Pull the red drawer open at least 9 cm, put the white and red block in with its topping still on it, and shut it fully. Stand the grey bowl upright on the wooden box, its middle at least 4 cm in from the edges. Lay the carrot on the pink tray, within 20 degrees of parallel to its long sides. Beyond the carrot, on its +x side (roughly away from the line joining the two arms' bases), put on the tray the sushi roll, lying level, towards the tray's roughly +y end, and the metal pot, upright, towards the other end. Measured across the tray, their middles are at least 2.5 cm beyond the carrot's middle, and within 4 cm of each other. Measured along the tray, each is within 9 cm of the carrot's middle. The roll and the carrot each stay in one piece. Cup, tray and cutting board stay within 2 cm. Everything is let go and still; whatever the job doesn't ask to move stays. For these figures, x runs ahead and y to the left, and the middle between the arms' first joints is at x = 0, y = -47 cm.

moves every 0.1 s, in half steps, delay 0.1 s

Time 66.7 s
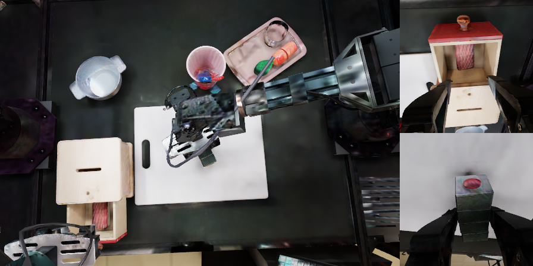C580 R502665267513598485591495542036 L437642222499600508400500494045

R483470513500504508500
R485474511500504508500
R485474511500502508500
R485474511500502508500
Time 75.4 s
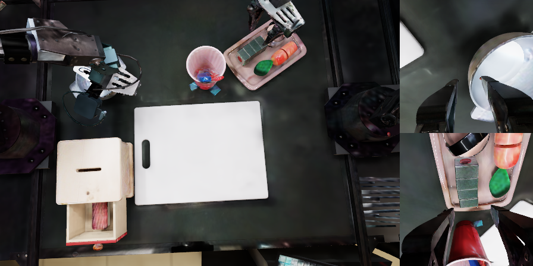C580 R537654340489599488559497420046 L443669311490599503408489538007

R498494506 L500498502500498500492
R500496504
hold
hold
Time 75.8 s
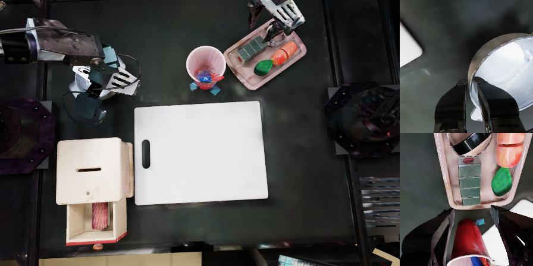C580 R536653341488599488559498419046 L443669311489599503408489537003

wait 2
L502478494
L501460488
L507442486
L509440484
L511446485
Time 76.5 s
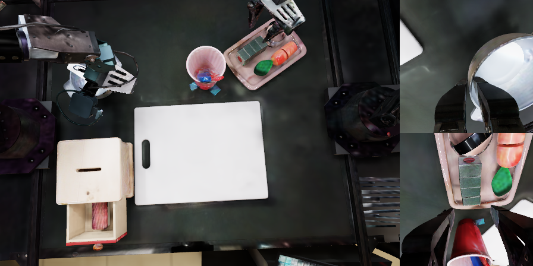C580 R536653341488599488559498419046 L442663310488599503408488536003

L509462490
L509468490
L508470492
L511470491
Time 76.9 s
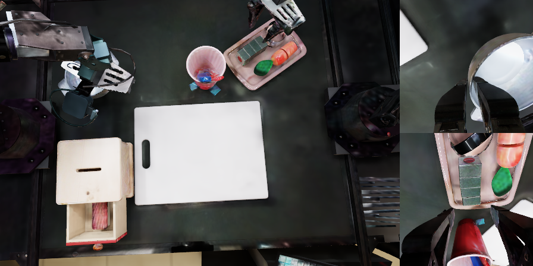C580 R536653341488599488559498419046 L442658309488599503408488536003

L510474493
L509476490
L508476492
L508476492
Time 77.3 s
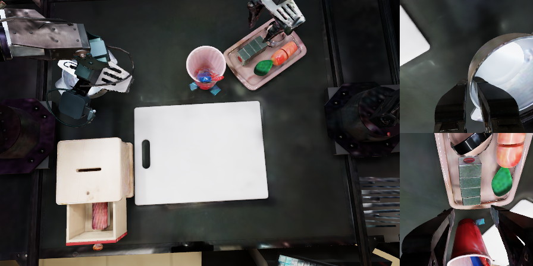C580 R536653341488599488559498419046 L442654308488599503408488536003

L510478495
L508484496
L508490496
L508492496
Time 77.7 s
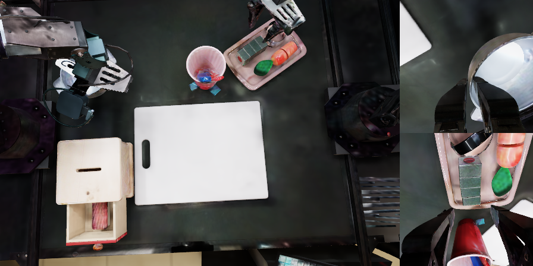C580 R536653341488599488559498419046 L442653307488599503408488536003

L508492496
L508492496
L506494498
L504496498
L504498498
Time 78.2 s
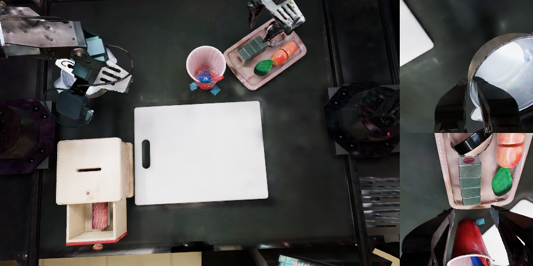C580 R536653341488599488559498419046 L443652307489599503408489537003

hold
hold
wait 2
L504480474500498500497
L507460448500494500497
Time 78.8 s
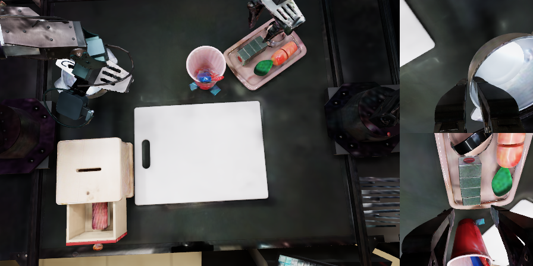C580 R536653341488599488559498419046 L443651306489599503407489536003

L513442421500494500497
L513436409500492500497
L516430405500490500497
L516428403500490500497
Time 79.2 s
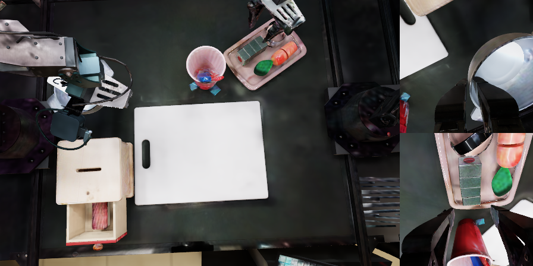C580 R536653341488599488559498419046 L446640291489599503405489530003

L513442409500490500497
L509460414500492500497
L506476434498494500497
L504486434498494500497
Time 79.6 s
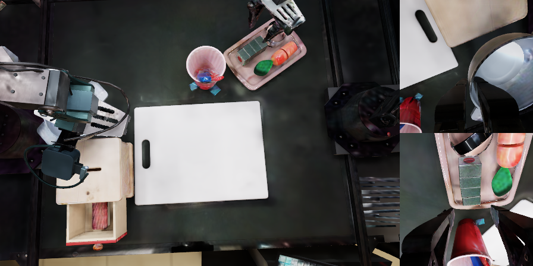C580 R536653341488599488559498419046 L448632276490599503404489524003

L502492430500492502497
L504498436
L504506430500496502497
L504508428500494502497
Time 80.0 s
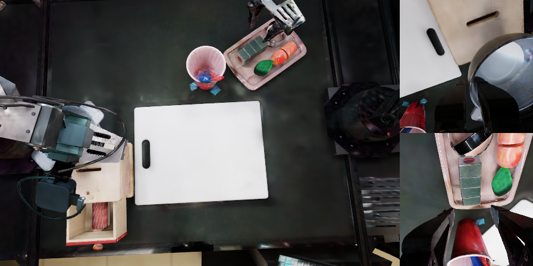C580 R536653341488599488559498419046 L448630265490599503402490520003

L504508434500494502497
L502516440
L503522452500496502497
L504522464
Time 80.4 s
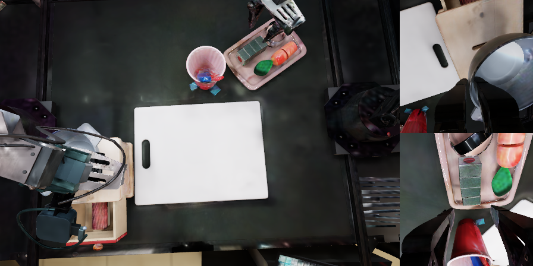C580 R536653341488599488559498419046 L448632254490599502402490516003

L505526478
L504530492
L502532498
L498532500
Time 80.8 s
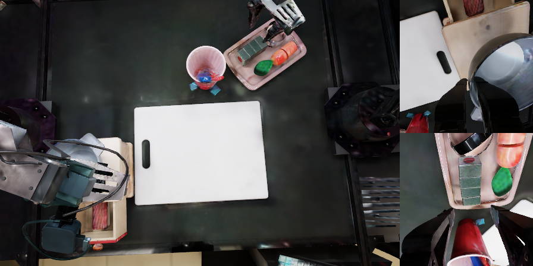C580 R536653341488599488559498419046 L449635251491600502402491516003

L496526502
L496526502
L496528502
L496530502
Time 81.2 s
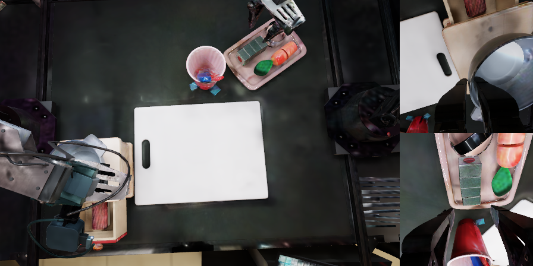C580 R536653341488599488559498419046 L448637251491600502402491516003

L496528502
L496520502
L496516502
L496514504
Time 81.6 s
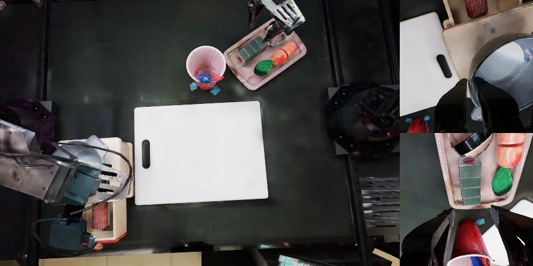C580 R536653341488599488559498419046 L449639251491600502402491516003

L496514502
L496512502
L498510502
L498506502
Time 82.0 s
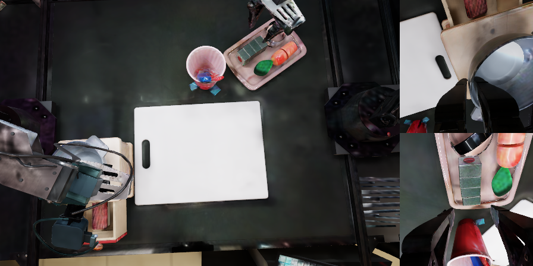C580 R536653341488599488559498419046 L448640251490599502402489516003

hold
hold
hold
L500500500500500500523
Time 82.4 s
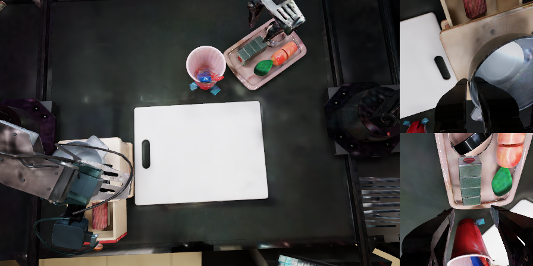C580 R536653341488599488559498419046 L448641251489599502402489516003

L500500502500500500523
L500500500500500500517
hold
hold
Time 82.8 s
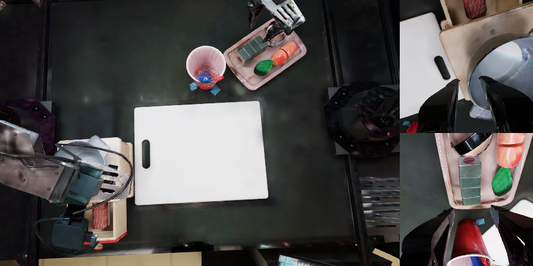C580 R536653341488599488559498419046 L448641251489599502402489516025

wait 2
L502472500
L504444500
L505436484502498498500
L506442466502496498500
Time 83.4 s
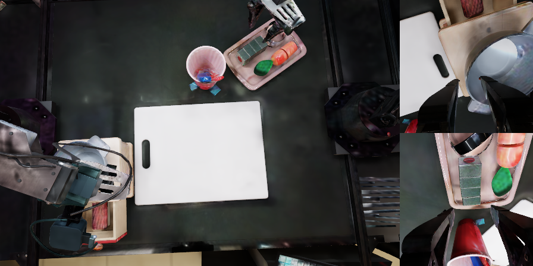C580 R536653341488599488559498419046 L448636251487599503402487515025

L506458440506496496492
L503476420510498499492
L502486434510500499494
L500496434510498499492
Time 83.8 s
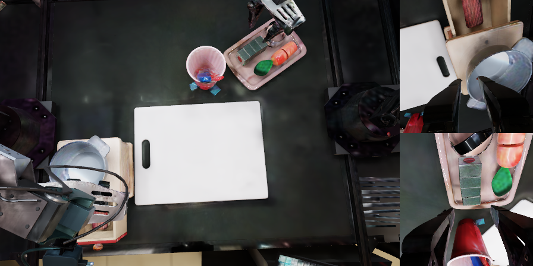C580 R536653341488599488559498419046 L448631241487599508402487511017

L502502430512494497493
L502502436510496497500
L496512432512498495495
L496522432512496493500
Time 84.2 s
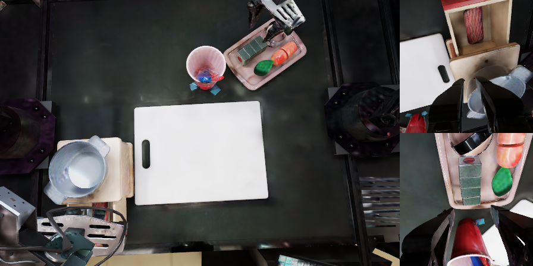C580 R536653341488599488559498419046 L448633231487598514401487506008

L494528434512496495500
L488534431512496493500
L486538433513494491500
L484542433513496491500
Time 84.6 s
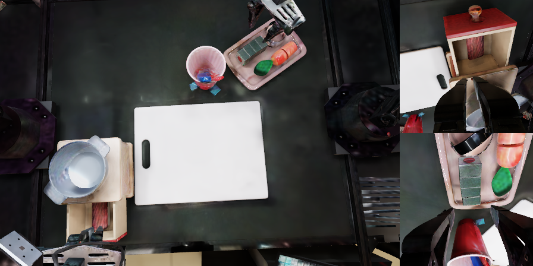C580 R536653341488599488559498419046 L445641220489597523401489499004

L482542431513498489500
L480542431511496489500
L480542429511496487500
L489522451507498490500
